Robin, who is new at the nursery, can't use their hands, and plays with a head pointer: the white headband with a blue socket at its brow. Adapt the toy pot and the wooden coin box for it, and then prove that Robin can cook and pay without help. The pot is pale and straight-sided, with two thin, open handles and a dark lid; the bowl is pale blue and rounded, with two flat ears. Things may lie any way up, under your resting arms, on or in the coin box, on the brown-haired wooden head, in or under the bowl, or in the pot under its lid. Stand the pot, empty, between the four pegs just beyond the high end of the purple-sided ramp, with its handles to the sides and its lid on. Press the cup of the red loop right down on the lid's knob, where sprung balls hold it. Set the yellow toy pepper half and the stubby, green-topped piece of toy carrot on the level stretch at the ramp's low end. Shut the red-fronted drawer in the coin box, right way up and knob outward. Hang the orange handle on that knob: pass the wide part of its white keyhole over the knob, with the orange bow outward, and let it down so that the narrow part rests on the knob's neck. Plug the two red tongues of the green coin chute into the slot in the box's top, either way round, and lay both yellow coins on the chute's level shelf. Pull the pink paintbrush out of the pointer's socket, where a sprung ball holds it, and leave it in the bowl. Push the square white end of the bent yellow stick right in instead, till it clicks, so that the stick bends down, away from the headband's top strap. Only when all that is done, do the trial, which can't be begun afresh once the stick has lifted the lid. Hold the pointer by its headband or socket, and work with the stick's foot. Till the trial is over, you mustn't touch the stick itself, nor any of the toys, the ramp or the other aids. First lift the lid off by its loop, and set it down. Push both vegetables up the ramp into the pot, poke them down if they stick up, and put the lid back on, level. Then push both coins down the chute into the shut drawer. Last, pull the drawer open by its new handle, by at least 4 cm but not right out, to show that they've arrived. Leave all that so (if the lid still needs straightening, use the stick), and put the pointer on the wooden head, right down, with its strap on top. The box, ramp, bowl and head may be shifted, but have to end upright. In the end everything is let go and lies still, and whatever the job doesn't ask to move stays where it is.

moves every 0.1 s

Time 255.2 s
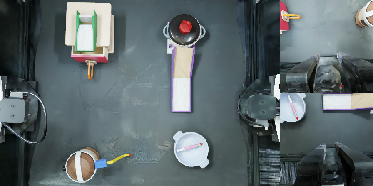C586 R575653250466594500501500600015 L429654250535594499499500400033

done
